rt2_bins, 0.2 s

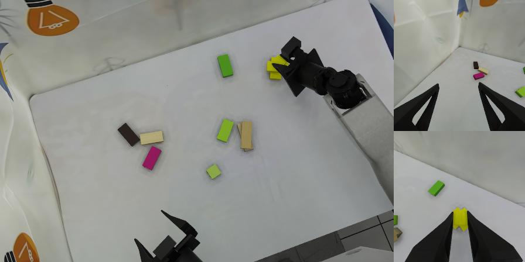R 583 -141 73, 68 33 -65, 45 -89 2, 27. L 310 286 171, 84 40 -37, 43 -90 0, 80. Camera 295 185 1251, 17 -6 -98, -35 -94 0

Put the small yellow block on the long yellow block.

0 128 129 125 129 128 127 255 128 128 128 128 128 128 28
